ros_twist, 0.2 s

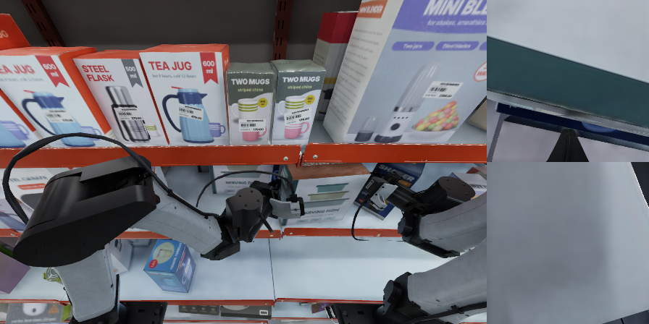R 322 -329 514, 82 57 4, 19 -32 93, 0. L 290 -83 499, 84 -54 -3, -19 -25 -95, 0. Camera -76 12 883, 77 1 -64, 1 -100 -1

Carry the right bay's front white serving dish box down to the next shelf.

right_twist: {linear: {x: -0.008, y: -0.044, z: -0.064}, angular: {x: -0.28, y: -0.19, z: -0.03}}
right_gripper: {position: 0.000}
left_twist: {linear: {x: 0.000, y: 0.000, z: 0.001}, angular: {x: 0.00, y: 0.00, z: 0.00}}
left_gripper: {position: 0.000}
